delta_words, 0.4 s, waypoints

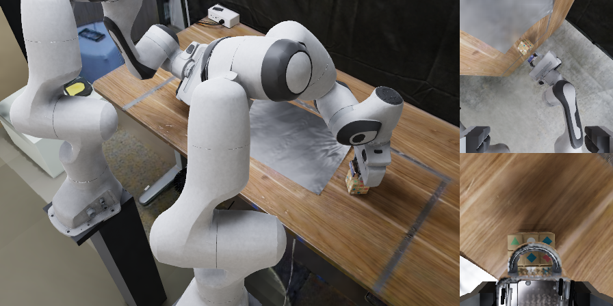R 381 929 730, -1 100 0, 1 0 -100, 52. L -44 815 971, 76 0 -65, 46 -70 54, 78. Camera 1035, 0 76 65, 100 0 0

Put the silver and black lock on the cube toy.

R right 10 down 38 away 4 ccw 1 close 7 L right 0 tipaway 0 close 1
